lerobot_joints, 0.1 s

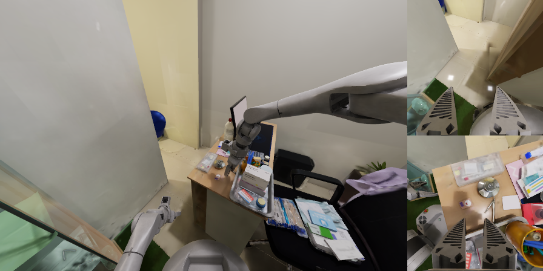R joints 58 -34 -129 -93 116 -52 -10, 521 -141 71, 11 9 -99, 69 -73 2, 54. L joints 68 1 0 -102 -1 56 1, 416 237 -217, 46 1 -89, 0 -100 -2, 119. Base. Camera 49 24 642, 84 0 -54, 0 -100 1
{"right_j1.pos": 58.3, "right_j2.pos": -33.9, "right_j3.pos": -129.5, "right_j4.pos": -93.3, "right_j5.pos": 116.2, "right_j6.pos": -52.3, "right_j7.pos": -10.5, "right_grip.pos": 45, "left_j1.pos": 68.2, "left_j2.pos": 0.8, "left_j3.pos": 0.2, "left_j4.pos": -101.5, "left_j5.pos": -0.6, "left_j6.pos": 55.5, "left_j7.pos": 0.8, "left_grip.pos": 99, "forward.pos": 0.0, "left.pos": 0.0, "turn_left.pos": 0.0}

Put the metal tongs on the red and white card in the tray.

{"right_j1.pos": 57.0, "right_j2.pos": -33.3, "right_j3.pos": -128.6, "right_j4.pos": -90.4, "right_j5.pos": 115.4, "right_j6.pos": -53.2, "right_j7.pos": -9.5, "right_grip.pos": 46, "left_j1.pos": 68.2, "left_j2.pos": 0.8, "left_j3.pos": 0.2, "left_j4.pos": -101.5, "left_j5.pos": -0.6, "left_j6.pos": 55.5, "left_j7.pos": 0.8, "left_grip.pos": 99, "forward.pos": 0.0, "left.pos": 0.0, "turn_left.pos": 0.0}
